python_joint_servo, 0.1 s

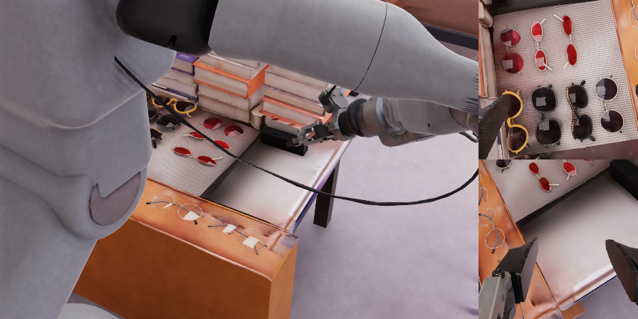R joints -3 26 -66 89 60 -9 -36, 431 -151 183, 15 71 -69, 88 -41 -23, 60. L joints 12 -30 28 -84 -10 13 76, 462 276 242, 0 -40 -91, -100 0 0, 99. Camera -392 -536 864, 65 43 -63, 55 -83 1
right.servo_j([-0.050, 0.457, -1.150, 1.554, 1.044, -0.159, -0.634])
right.gripper.move(0.060)
left.servo_j([0.208, -0.515, 0.497, -1.466, -0.182, 0.228, 1.324])
left.gripper.move(0.099)

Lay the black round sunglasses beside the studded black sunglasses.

finish()
